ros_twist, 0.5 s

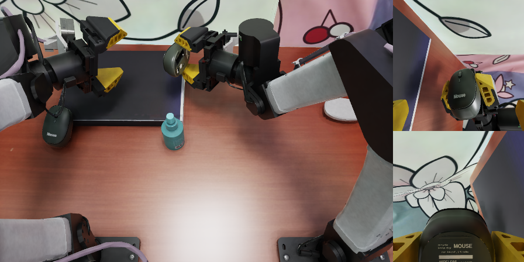R 394 53 128, 51 83 -20, -29 -5 -95, 57. L 357 177 168, 64 -70 -31, 13 -30 94, 93. Camera -29 18 581, 46 1 -89, 0 -100 -1

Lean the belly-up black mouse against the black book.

right_twist: {linear: {x: -0.006, y: 0.026, z: 0.011}, angular: {x: 0.14, y: -0.07, z: -0.01}}
right_gripper: {position: 0.052}
left_twist: {linear: {x: 0.016, y: -0.027, z: 0.012}, angular: {x: -0.24, y: 0.08, z: -0.01}}
left_gripper: {position: 0.094}
